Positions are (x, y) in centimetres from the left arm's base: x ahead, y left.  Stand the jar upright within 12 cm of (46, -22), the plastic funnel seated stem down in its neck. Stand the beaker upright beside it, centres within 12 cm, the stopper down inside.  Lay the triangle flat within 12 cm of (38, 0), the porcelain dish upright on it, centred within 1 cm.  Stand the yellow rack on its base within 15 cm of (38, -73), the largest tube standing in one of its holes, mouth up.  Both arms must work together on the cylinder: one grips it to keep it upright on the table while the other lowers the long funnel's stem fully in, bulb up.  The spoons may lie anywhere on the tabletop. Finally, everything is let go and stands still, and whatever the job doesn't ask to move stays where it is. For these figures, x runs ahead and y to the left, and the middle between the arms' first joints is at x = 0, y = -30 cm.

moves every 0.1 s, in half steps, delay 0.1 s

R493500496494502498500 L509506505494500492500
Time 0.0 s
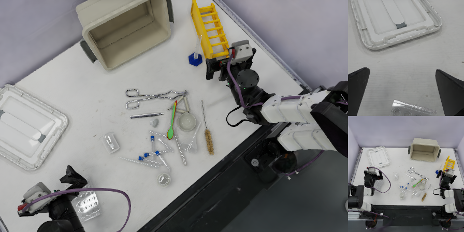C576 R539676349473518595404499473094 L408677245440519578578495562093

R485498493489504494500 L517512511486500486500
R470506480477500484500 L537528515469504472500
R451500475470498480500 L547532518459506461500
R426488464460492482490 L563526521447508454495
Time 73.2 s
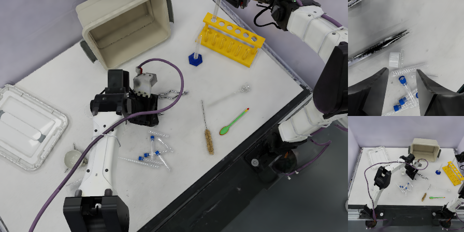C576 R532647385414519547452499412016 L480686292544587524589463473038

R500584500 L497516500
R498564499504500501490 L496522502
R498546499503500500490 L497530503502500501500
R499516502 L497534497
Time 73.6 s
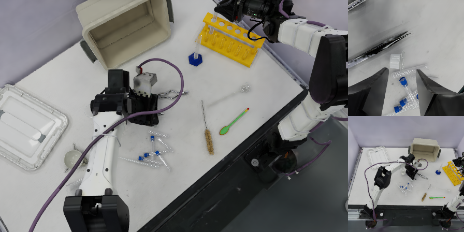C576 R533660385414520547452497413016 L480687292543587524589463473038

R498506499 L497534495499500502500
R498504499 L497522497
L496510502
L497508500
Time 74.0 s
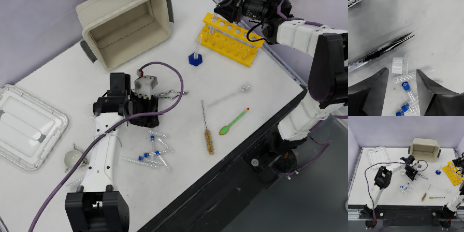C576 R533660385414519547452499412016 L480691292544587524589463473038

R500504497 L497508497
R500504497 L497508497
L497508497
R498502499500500500527 L497506497499500502471
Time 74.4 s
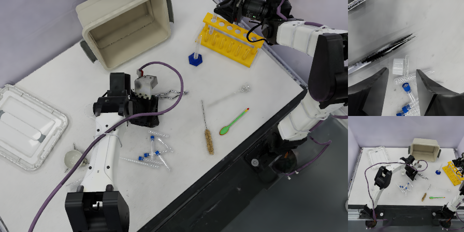C576 R533661385414519547452499412016 L480691292544587524589463473038

R500500500499500502527 L497504497499500502471
R500500500499500502523 L497504497499500502480
L498504496499500502488
L498504496499500502488
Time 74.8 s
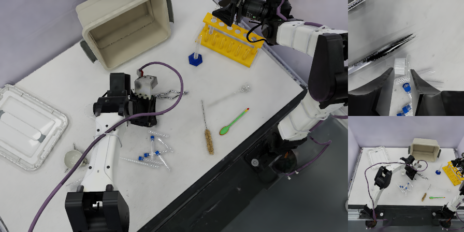C576 R533661385414519547452500412041 L480691292544587524589463473021

L498504496499500502488
L498504496
R500476497 L510482488497498500490
R500448497500500500500 L522458477
R500424497 L524436471
R500396500 L525412466
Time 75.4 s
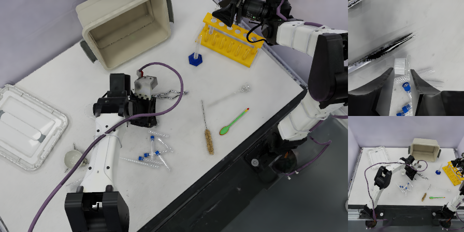C576 R533662384414521547452496413041 L480691290543587523589463474021

R500394503507500501500 L521414478
R500414500507500501500 L523418491507500498490
R500448497 L521432499510500498490
R501468496 L522444502507500498490
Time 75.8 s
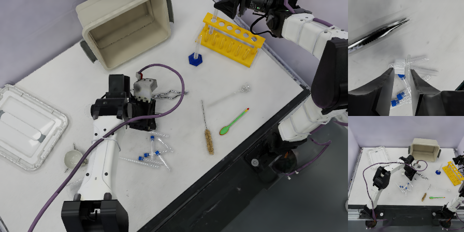C576 R533652385414520547452498412041 L480687287542588521590464475021

R501466498 L520448504507500498490
R502462501 L522448502508500496490
R499460502507500501500 L518448507508500496490
R500464500507500501500 L512454510510500498490
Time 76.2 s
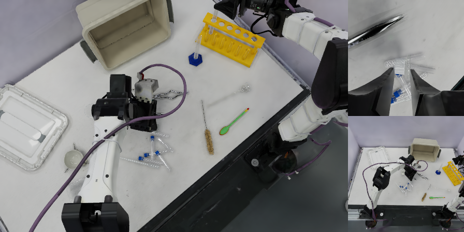C576 R533651385414521547452497413041 L481684286542588521590464474021

R500476500 L505472509507500498490
R502492501 L502494504
R500504500 L503508500
R500510500 L503510500
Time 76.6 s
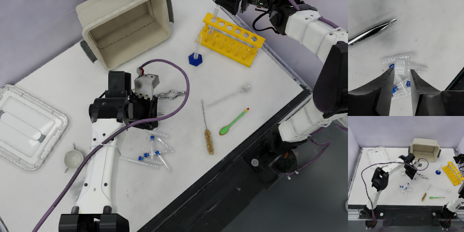C576 R533647385414519547452500412041 L482679288542587525590465473021

R499508502 L503510500
R499508502 L503510500
R500508500 L501510498
R502508501 L501510498
R502508501 L501510498
R500508500 L500510500
R499508502 L500510500
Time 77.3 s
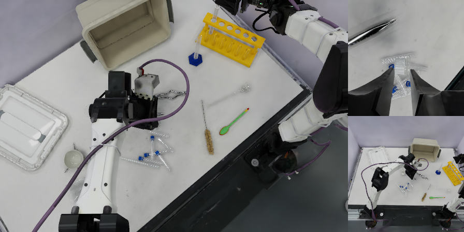C576 R533647385414519547452500412041 L482679288542587525589464473021

R511506496486510504500 L483496520502484501490
R522506492472518505500 L467482540507468504490
R534514474448530509500 L445462561513456506490
R546522457429540511500 L426444579522450511490
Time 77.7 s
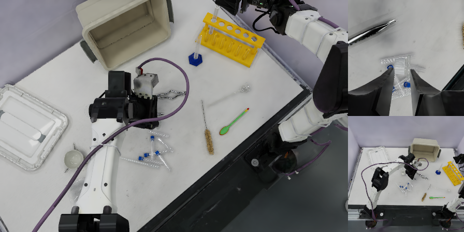C576 R533648384415521548449493414041 L482678289542587527590463478021

R550524440413548514500 L390424601536450522490
R550532427402552515500 L363414612544452531490
R545550418394554516500 L347420607545460543490
R543564414391554516500 L339430598546468548490
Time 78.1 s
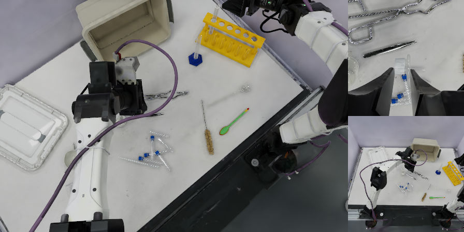C576 R540649376425536555434458437041 L469666303526583550596474493021

R541570409392558514506 L335468568529472547490
R542568408393560513506 L334498544517474542490
R543574404394564509507 L339516515502474535490
R546580401395564504500 L350524490491474529490
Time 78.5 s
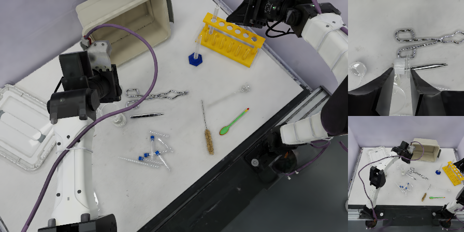C576 R544656366434555551428435476047 L452663310509580560599488501021

R550586396395566499500 L369522461481474523490
R554588391396568494500 L382522436473474517490
R556584385398570488505 L411524429469480513490
R558584379401570485505 L434526432470484509490
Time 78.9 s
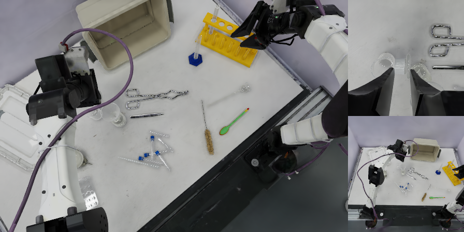C576 R551667352448578535430438535050 L434667304497586552599494514021

R561580376404568478500 L457522454477490509490
R564576376408566473500 L472520471485494508490
R562572385415560471500 L476510485492496509490
R559570391421554471500 L474504494497496510490
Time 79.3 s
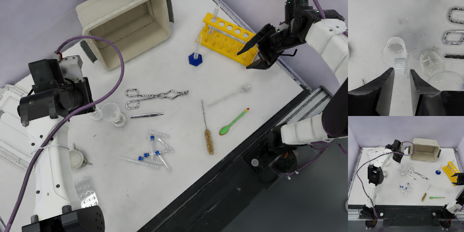C576 R559676338463592515443465574053 L432670299497590544598495517021

R547566406432542475500 L474504494497496510490
R535562417441530480500 L474502494497496510490
R522550433455518486500 L474504494497496510490
R514538442464512491500 L474504494497496510490
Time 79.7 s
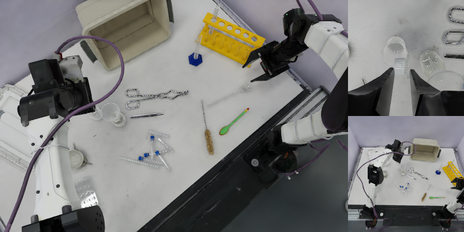C576 R564683330472596498454488588053 L432670299496590544598496517021

R511526452474508494500 L477502494498498509490
R510520456478504495500 L481502495498498506490
R509516461481504495500 L487502497
R508514462481502495500 L493502499
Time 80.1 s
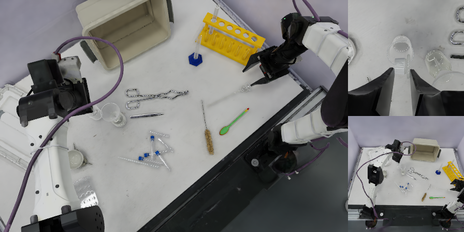C576 R564685329473596495456492589053 L429670298493590543598499518021

R508514462481502495500
R508514462481502495500 L503498503
R507512467483502496500 L503494503
R504508477488502498500 L503494503
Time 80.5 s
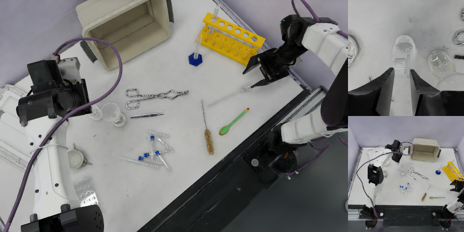C576 R564686327473596492456496590053 L429671298492590542598500519021

R503504487494502498500 L503494503
R501500496 L503496503
L503496503
R500498503
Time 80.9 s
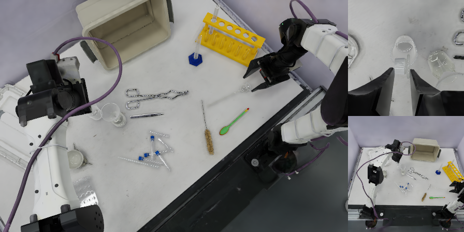C576 R565686324475596487457501590053 L428670298492590542598500519021

R499498504
R499498504
R499498504
R499498504
R499498504
R499498504
R499498504
R492524506 L495506506503500503490
R484548507504500501500 L491510514506500502490
R484568500 L490528515506500502490
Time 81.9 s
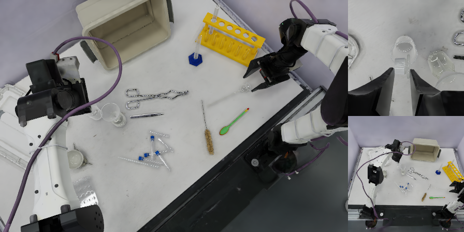C576 R565687324475596488458500591053 L428670298492590543598500519021

R484578492 L491546514
R490556497503498500500 L494560501500500500490
R492532504 L498560493497500500490
R494514511 L498538496
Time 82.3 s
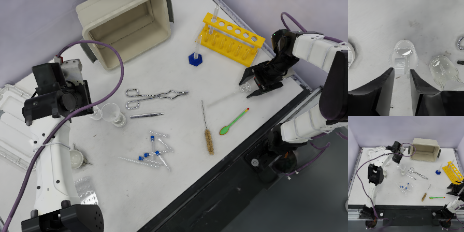C576 R564696322475596487458502591053 L428677299492590542598500519021

R495510506 L494516501
R496508502 L495500506
R496508499 L495496503
R495508496 L496494502
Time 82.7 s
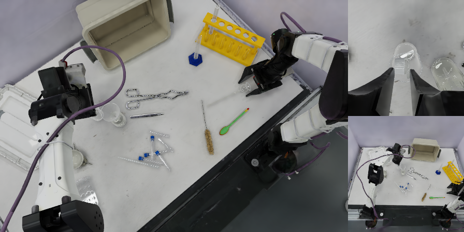C576 R563697323475596489458499591053 L428681298492591541598500519021

R497508497 L497496500
R497506497 L497494500
L497492500
R500500500499500502464 L497492500503500500514
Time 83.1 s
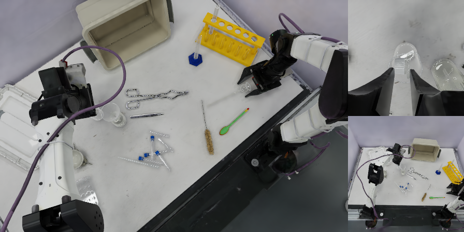C576 R563698323475596489457499590053 L428681298492591541598500519021

R500500500499500502464 L498490499503500500506
R501500498497500500474 L497490497502500501505
R501500498500500500484 L497490497
R501500498500500500484 L497484500
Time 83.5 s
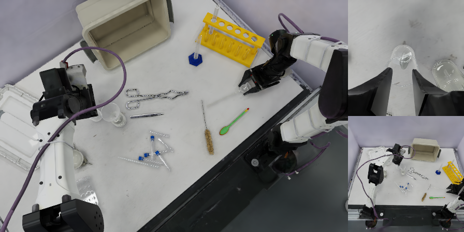C576 R563698323475596489457500590033 L428682298492591541598500519028

R501500498500500500484 L497484500
L497488500
R502482501 L501478493497500497500
R500466503 L507468485493500496500
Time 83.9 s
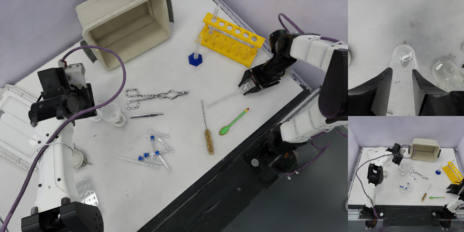C576 R563698323475596489457500590033 L428680298491590542598501519028

R498442499502498501490 L516434503501504496500
R497420500503494503490 L526410522508506496500
R491402511513486506490 L540404543519510495500
R484392516521480509490 L553410555526512493500
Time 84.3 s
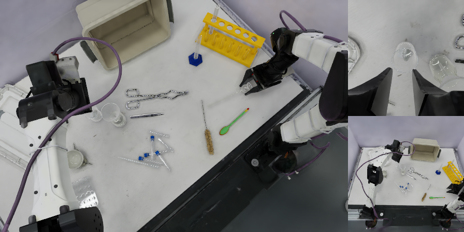C576 R563692322475596487456501590033 L427664301490586550598501518028

R475390521535464514490 L585448573533518488500
R467388527546452517490 L616462596540526486500
R461376538562438520490 L650466614551532485507
R459364546573430522490 L671458623560536484507
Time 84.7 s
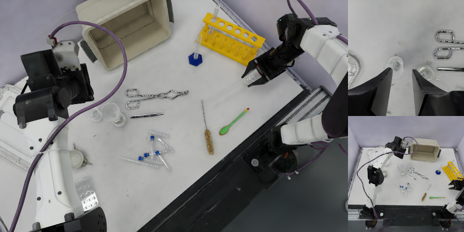C576 R561680326472596497444486582033 L435659309496579561599497511028

R454350555584422520490 L683474615562538484511
R449340562593418520490 L684486613564538483506
R446340562595416517490 L683490605565536484510
R445344561594416515490 L679484601568532486506
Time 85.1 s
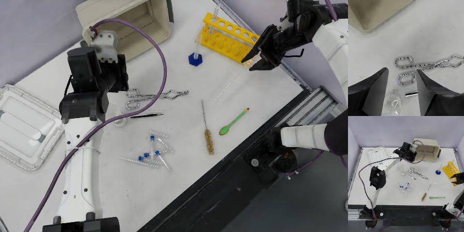C576 R555662333462590519424458549033 L460660322512564576599492491040

R444344558596416512490 L678474595574530486509
R440340557600416510490 L682466591577530486506
R438336553605416509490 L677464590580526485500
R436332549607416508490 L672476590580524485500
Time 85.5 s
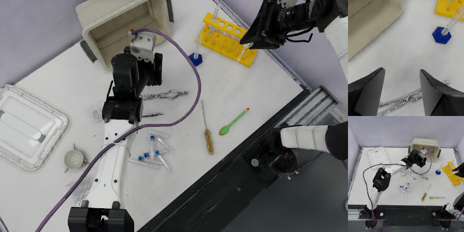C576 R549644341448578534417444501033 L485660333527538588596494474049

R433334546609416507490 L657520580566518487500
R430338543608416504490 L640554569553514487500
R423354540603418505490 L612558559539510488500
R418366536596420507490 L587540554536506488500
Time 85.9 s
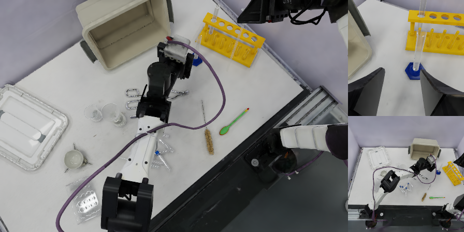C576 R541625347432560542427454449033 L508665344539512591592499461050

R416386529586424509490 L555532540525502489500
R416396524582428511490 L534538528515500492500
R415426518572432513490 L521538515508500494500
R418448515564436514490 L516532508504500495500
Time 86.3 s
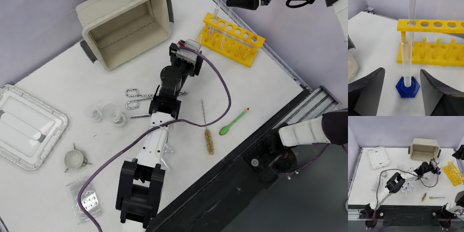C576 R529614353417546532454477414033 L515670350541501591591502459050

R422468513557442513490 L516526506502500494500
R428478515554448513490 L516522506
R444486514545460511490 L516522506
R461494512535470511490 L516524506
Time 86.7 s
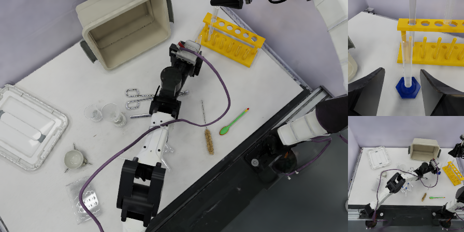C576 R521617355411541521473488405033 L515670350541500591591502459050

R477502509524480509490 L516526503
R481504507515484507490 L516524500
R483494504515488507490 L511512499
R486482501514488509490 L506496499
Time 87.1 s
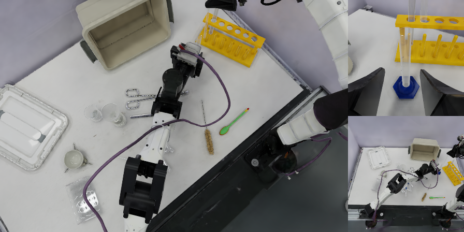C576 R518621357410540517479493402033 L516674351541500591591500459050

R486474499515490510490 L499488502
R487472497515490510490 L496490502
R487472497514490509490 L496494502
R487474497514490509490 L496496502
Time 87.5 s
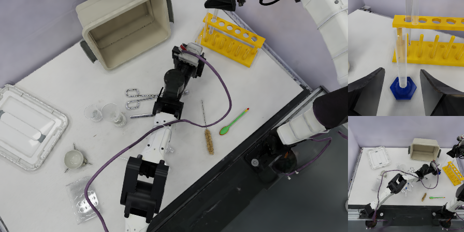C576 R518621357410540516480494402033 L517674351541499591591499459050

R490476497512492507490 L496496502
R491478498511494506490
R494484498506496505490
R498488496
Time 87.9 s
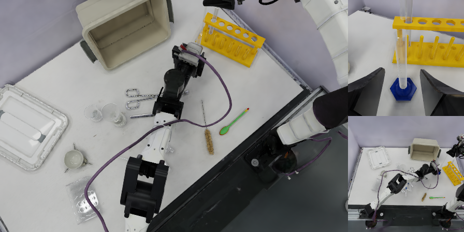C576 R517619357408536515484498401033 L517673351541499591591499459050

R500492497
R503496497
R503498497
R503498497
R503498497
R503498497
R503496497
hold
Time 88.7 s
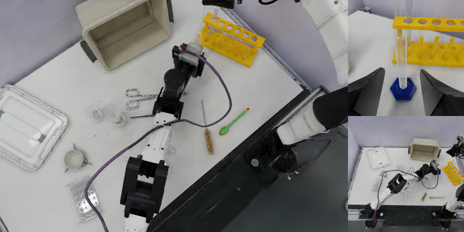C576 R516618357407535514485499401033 L517673351541499591591499459050

hold
hold
R502504501
R502504501
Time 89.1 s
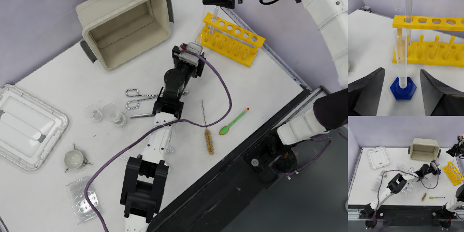C576 R516617357407535514485500401033 L517673351541499591591499459050

R502504501 L503520503497500500500
R502504501 L505542507493500502500
R502504501 L509556518493500502500
R502504501 L511578525490500502500
R502504501 L510580526490500502500
L511568525490500502500
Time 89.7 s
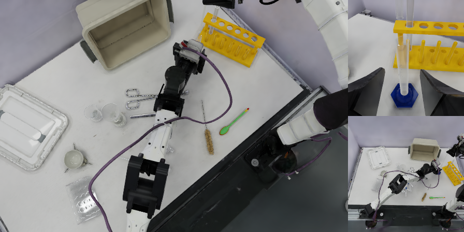C576 R516617357407535514485500401033 L518674354541498591591500459050

R502504501 L509534518496500502500
L507502514500500500500
R500506503 L505502504
R499508504 L504512501
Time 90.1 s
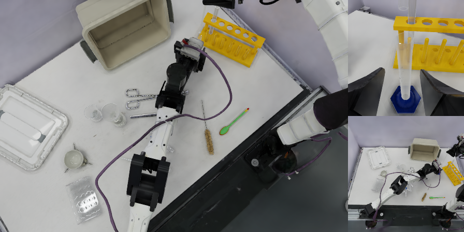C576 R516618357407535514485499401033 L519675358541497591591500459050

R499514504501502498490 L504528498
R499518504 L504530498
R501518506 L504528498
R499510507507502501490 L504528498
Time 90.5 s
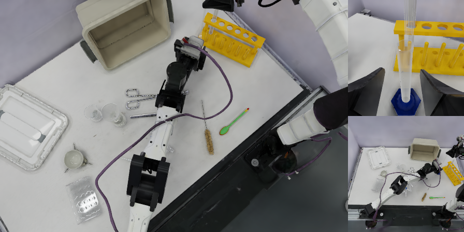C576 R516621356408536513484497401033 L519675358541497591591500459050

R498504506509500502490 L504526498
R499500504509500502490 L504524498
R499494504509500502490 L504516498499500502460
R499490504509500502490 L501504498500500500460
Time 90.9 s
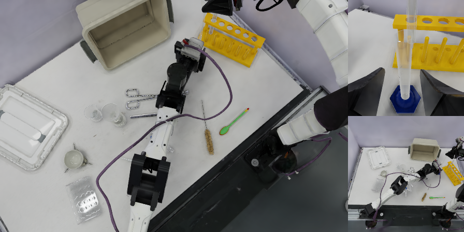C576 R516624356408537513484496401033 L519679357541499591591499459038

R499490504509500502490 L500496500502500501469
R499490504509500502490 L497494500503500500493
R499490504509500502490 L497494500503500500493
R499488504509500502490 L497496500502500501493
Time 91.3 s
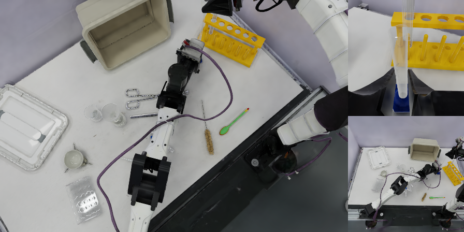C576 R516624356408537513484496401033 L520679357541500591591499459015

R499488504507500501490 L497504500497500500490
R499490504506502502490 L497514497493500502490
R499494504 L497514497493500502490
R500496503 L497512497493500502490
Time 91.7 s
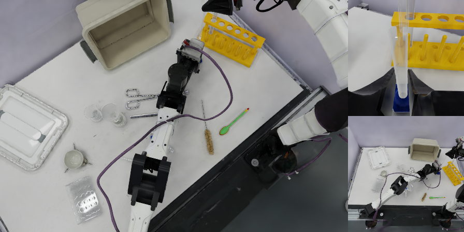C576 R516623357408535514484499401033 L520679357541500591591499459015

L497512497493500502490
R500504500 L498512499493500502490
R500504500 L497512497493500502490
R500504500 L498512499493500502490
R500504500 L498512499494500501490
L498512499
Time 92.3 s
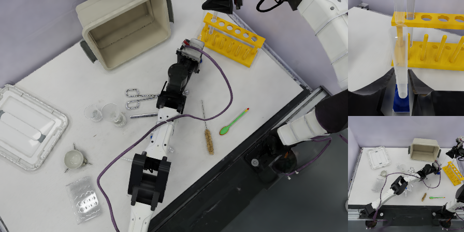C576 R516622357408535515484500401033 L520679357541500591591499459015

R500504500 L498512499
L498512499
L498512499
L498510499
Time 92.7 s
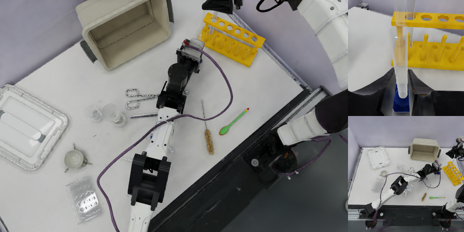C576 R516622357408535515484500401033 L520679357541500591591499459015

L500510497
L500510497
L500510497
R499504502 L500510497
R497504503 L500510497
R496508505 L500510497
R496510505500500500490 L500510497
R496516505 L501510498
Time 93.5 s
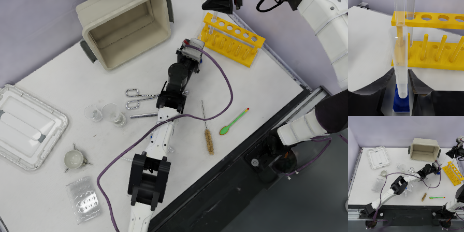C576 R516622357408535515484500401033 L520679357541501591591499459015

R495522503 L501510498
R495520503 L500510497
R496516502 L500508497
R497516500 L501508498
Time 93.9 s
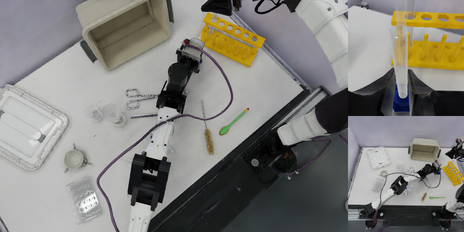C576 R516624357407534515483498401033 L520679357541501591591499459015

R499516502 L500506500
R499516502 L500506500
R499516502 L500506500
R499516502 L502506501
